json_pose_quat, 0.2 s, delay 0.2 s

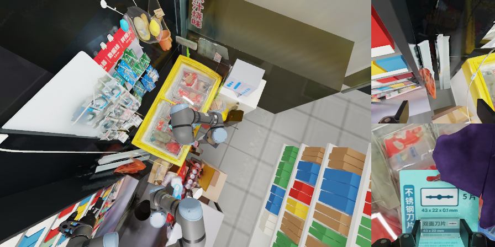R 367 -236 19, 15 2 -99, -15 -99 -4, 54. L 375 442 594, 46 -3 -89, -1 -100 3, 87. Camera 172 -158 1378, 11 -13 -99, -79 -62 0
{"right": {"position": [0.367, -0.236, 0.019], "rotation": [0.016, -0.994, 0.076, -0.072], "gripper": 0.054}, "left": {"position": [0.375, 0.442, 0.594], "rotation": [0.014, 0.971, 0.000, 0.238], "gripper": 0.087}}

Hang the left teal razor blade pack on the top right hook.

{"right": {"position": [0.348, -0.227, 0.028], "gripper": 0.014}}
